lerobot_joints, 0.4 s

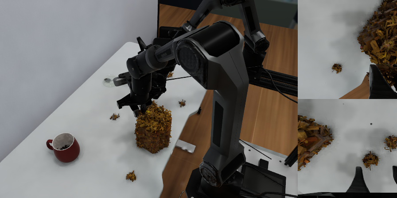R joints 41 126 -62 -1 20 3, 335 -55 93, 20 16 -97, 60 -80 -1, 52. L joints -26 101 -55 1 43 11, 293 167 207, 7 -4 -100, -62 -78 -2, 20. Camera 39 618 780, 31 -64 -71, -90 -43 0
{"right_j1.pos": 40.6, "right_j2.pos": 125.6, "right_j3.pos": -62.3, "right_j4.pos": -0.9, "right_j5.pos": 19.5, "right_j6.pos": 3.3, "right_grip.pos": 52, "left_j1.pos": -25.6, "left_j2.pos": 101.0, "left_j3.pos": -54.5, "left_j4.pos": 1.2, "left_j5.pos": 42.7, "left_j6.pos": 11.0, "left_grip.pos": 20}

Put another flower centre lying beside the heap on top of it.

{"right_j1.pos": 40.2, "right_j2.pos": 128.9, "right_j3.pos": -62.7, "right_j4.pos": -2.7, "right_j5.pos": 17.3, "right_j6.pos": 5.2, "right_grip.pos": 52, "left_j1.pos": -28.4, "left_j2.pos": 100.9, "left_j3.pos": -52.3, "left_j4.pos": 1.5, "left_j5.pos": 39.8, "left_j6.pos": 8.0, "left_grip.pos": 3}
